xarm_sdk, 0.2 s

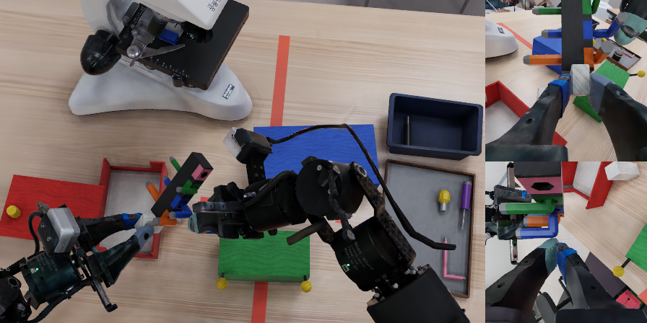R 217 87 171, -10 75 -65, 22 -62 -75, 0. L 216 159 143, 59 -80 -10, -76 -60 24, 14. Camera 37 13 890, 35 3 -94, 9 -100 0
right.set_servo_cartesian([216.7, 87.4, 171.0, -131.0, -6.0, 12.7])
right.set_gripper_position(0)
left.set_servo_cartesian([215.8, 158.8, 142.5, 111.6, -75.0, 15.8])
left.set_gripper_position(129)

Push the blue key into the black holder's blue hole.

right.set_servo_cartesian([228.9, 95.5, 170.2, -131.2, -7.3, 12.5])
left.set_servo_cartesian([215.7, 158.8, 142.6, 111.5, -74.9, 15.9])
left.set_gripper_position(0)
